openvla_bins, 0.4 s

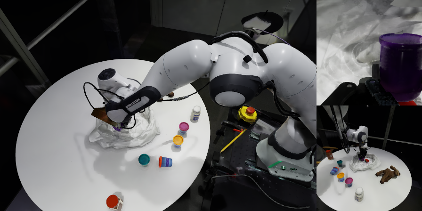R -192 90 973, 0 61 79, -88 -38 30, 46. Camera 860, 0 -60 -80

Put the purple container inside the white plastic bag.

128 129 129 127 127 128 17
